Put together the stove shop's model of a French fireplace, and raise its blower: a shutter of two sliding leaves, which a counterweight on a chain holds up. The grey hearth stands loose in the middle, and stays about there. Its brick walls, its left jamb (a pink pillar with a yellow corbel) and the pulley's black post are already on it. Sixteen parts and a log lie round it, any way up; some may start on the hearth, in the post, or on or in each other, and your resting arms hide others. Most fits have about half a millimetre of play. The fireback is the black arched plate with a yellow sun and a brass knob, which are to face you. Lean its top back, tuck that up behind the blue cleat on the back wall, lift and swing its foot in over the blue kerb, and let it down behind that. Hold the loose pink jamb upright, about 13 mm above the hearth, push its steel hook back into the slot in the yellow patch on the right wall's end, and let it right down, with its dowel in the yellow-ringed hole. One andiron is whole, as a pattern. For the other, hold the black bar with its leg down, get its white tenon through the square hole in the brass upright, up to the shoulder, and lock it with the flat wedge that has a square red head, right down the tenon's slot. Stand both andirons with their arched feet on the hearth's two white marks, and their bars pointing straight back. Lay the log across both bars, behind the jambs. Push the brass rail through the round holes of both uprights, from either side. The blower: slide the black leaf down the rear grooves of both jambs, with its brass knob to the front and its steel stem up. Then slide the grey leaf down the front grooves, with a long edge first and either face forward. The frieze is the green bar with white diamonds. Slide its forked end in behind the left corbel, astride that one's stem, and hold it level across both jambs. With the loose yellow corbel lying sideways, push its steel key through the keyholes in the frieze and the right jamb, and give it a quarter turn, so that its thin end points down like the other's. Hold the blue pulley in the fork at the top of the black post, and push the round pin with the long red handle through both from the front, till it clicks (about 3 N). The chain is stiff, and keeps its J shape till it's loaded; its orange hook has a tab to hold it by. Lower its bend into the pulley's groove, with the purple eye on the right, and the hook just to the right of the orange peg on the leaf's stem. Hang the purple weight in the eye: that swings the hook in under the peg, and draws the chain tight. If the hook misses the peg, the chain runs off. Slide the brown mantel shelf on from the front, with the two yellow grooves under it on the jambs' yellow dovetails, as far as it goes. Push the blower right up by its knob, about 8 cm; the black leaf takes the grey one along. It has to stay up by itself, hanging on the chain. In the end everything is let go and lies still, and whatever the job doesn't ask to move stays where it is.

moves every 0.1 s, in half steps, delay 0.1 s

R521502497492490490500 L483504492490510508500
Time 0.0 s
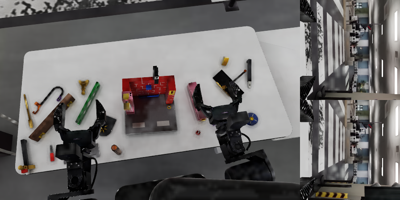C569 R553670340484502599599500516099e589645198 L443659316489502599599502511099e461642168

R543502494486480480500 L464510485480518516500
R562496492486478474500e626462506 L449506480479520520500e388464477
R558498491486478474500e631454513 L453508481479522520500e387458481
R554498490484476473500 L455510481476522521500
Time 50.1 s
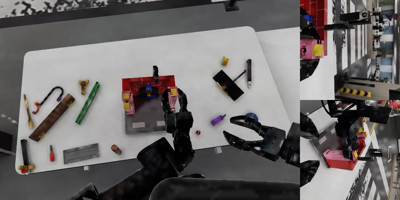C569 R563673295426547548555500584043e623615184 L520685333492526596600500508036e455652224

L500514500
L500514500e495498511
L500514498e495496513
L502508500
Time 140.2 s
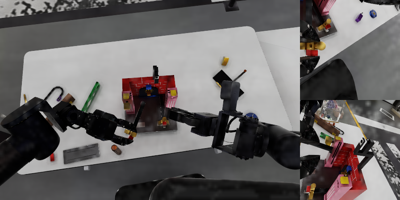C569 R515664306432558545571566524021e640608260 L485685290566574492467519408026e398611227

R550528481515490489500 L521546505489486485490
R547526483515490487500 L514548510487484485490
R556524483526484488500 L519554525487478478490
R563532478526482486500 L506564534482474479490
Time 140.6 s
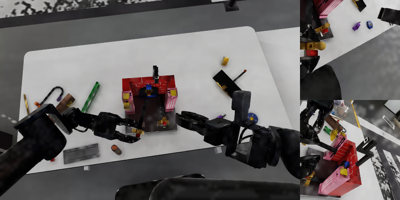C569 R524668303431554548572555541021e645601254 L491694294577564495481516403026e403618228

R560532480527484484500 L496560544481472483490
R534520488515490489500 L491536531490482491490
R528518488513490491500 L489534530490484491490
R529512489521484489500 L487538544487480487490
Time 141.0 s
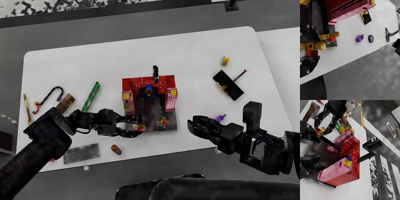C569 R534672300431552550571541557021e648594251 L491703301584555502498507400026e410626231

R529516489515490489500 L488536534490484491490
R527516490514488491500 L489542518493490496490
R528512488521484491500 L495546511495494497490
R529516492515490489500 L497542503
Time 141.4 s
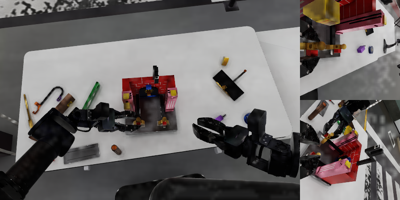C569 R538674298429550550567527569021e649591250 L489710308586550507508501400026e416631235

R525514490514488491500 L494522499
R525510492519486490500 L497506497
R527514492517488490500
R515508496507494496500 L501500496
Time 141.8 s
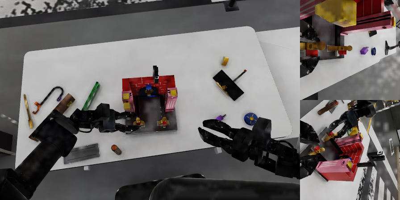C569 R543676296427548549562513578021e649588249 L489714309586550508509500400026e420634236

R514508495505496495500 L501500496
R512506495510494494500 L501502496e504506493
R515508496510492494500 Le504506493
R515508496510492494500
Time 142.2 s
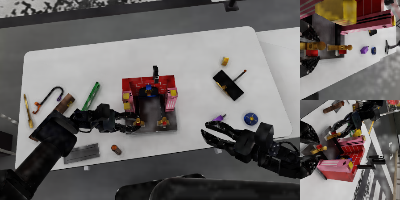C569 R545677295427547549558506581021e650588249 L489714308586550507508500400026e420634236

R515508496510494494500
R511506497507496496500
R509504498
R504500499
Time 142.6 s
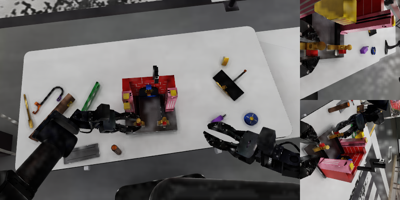C569 R548679294426547548555500584021e650587249 L489714308586550507509500400026e420634236

hold
hold
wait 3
L498504500
L498506500
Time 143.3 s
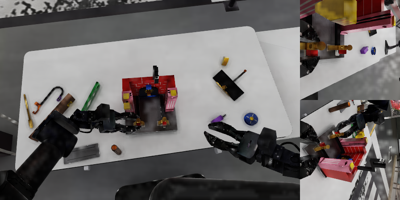C569 R548679294426547549555499584021e650587249 L489714308586550507509500400026e421635236

L498508500
L498508500
L498510500
L500510500
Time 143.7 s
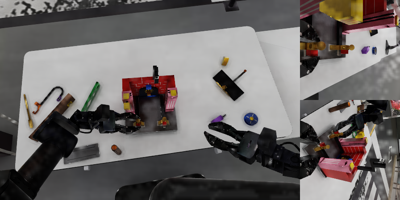C569 R548679294426547549555499584021e650587249 L488716308586550507509500400026e422635236

L500506500
hold
hold
hold
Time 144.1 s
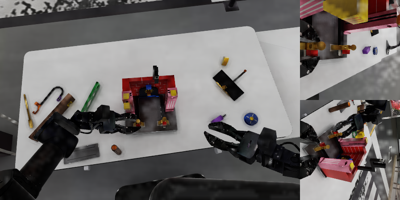C569 R548679294426547549555499584021e650587249 L488717308586550507509500400026e423636237

hold
L500498500500502500517
L500498500500502500517
L500500502500500500515
L498502501500500500506
hold
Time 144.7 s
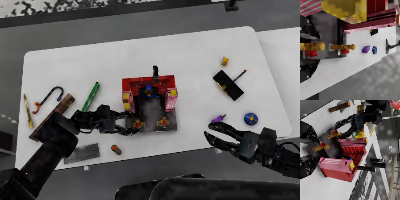C569 R548679294426547549555499584021e650587249 L488717308586550507508500400041e423636237

hold
hold
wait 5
L474484498
L448470496
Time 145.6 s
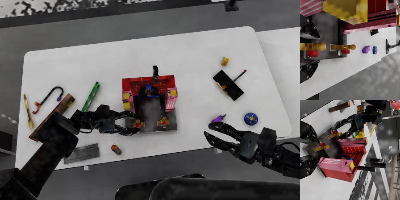C569 R548679294426547549555499584021e650587249 L488716308587550506508500400042e423635237

L457480498
L461484491502490500500
L451480480503484497500
L437486472500484498500
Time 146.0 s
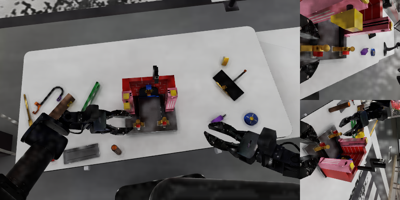C569 R548679294426547549555499584021e650587249 L478711307586549511512501401042e416632232

L443486472501484496500
L442482469501480494500
L440488467501478496500
L448488461501480494500
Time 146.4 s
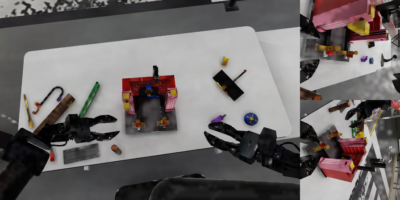C569 R548679294426547549555499584021e650587249 L465708303585546524526502403042e408628222

L449486455502480492500
L452492453501480494500
L462492444502480492500
L471490433504480491500
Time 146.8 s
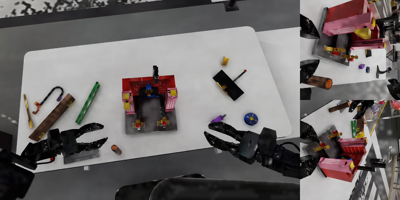C569 R548679294426547549555499584021e650587249 L455704295583541538541503409042e403623211

L475496434502482492500
L500504440503480488500e504500448
L521508447505476487500e514512450
L525512455500482490500
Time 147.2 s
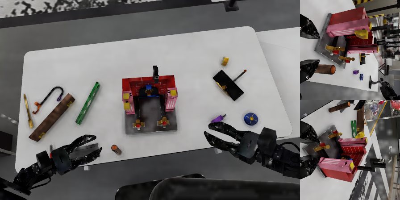C569 R548679294426547549555499584021e650587249 L452703285578533553555503416042e402620202

L524510469499488494500
L525506483501488494500
L529508482501490494500
L524508485501492496500
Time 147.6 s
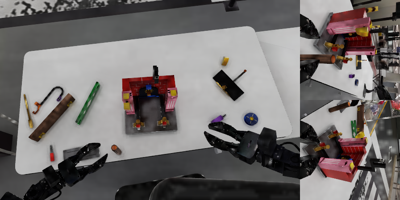C569 R548679294426547549555499584021e650587249 L457704280574529561563502422042e404622197

L517506488499494498500
L515506489499496498500
L515506489500496498500
L515506489500494498500
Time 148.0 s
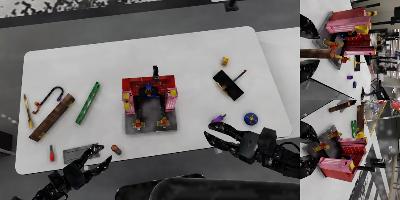C569 R548679294426547549555499584021e650587249 L460705278572527564566501425042e405624195

L513506489499494498500
L510504492
L506502493
L501502496
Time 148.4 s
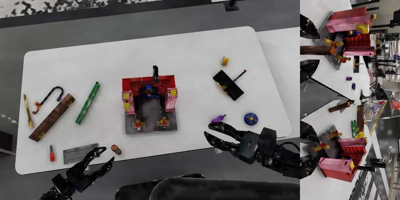C569 R548679294426547549555499584021e650587249 L462706277570526566569500427042e406625194

L501502496
L501502496
L501502496
L501502496
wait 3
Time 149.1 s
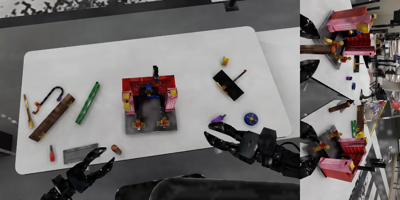C569 R548679294426547549555499584021e650587249 L462706277570526566569500427042e407625194

hold
L508512508500494500500
L515522516500490500500
L517522514500490498500
L511518513500492500500
L507514512500494500500
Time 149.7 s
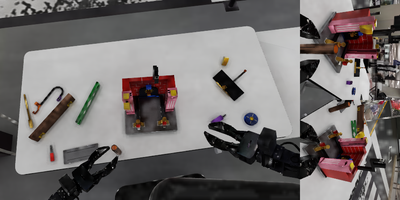C569 R548679294426547549555499584021e650587249 L465710279566526570573500432042e410629193

L504508509
L503506511
L503508513
L505508514
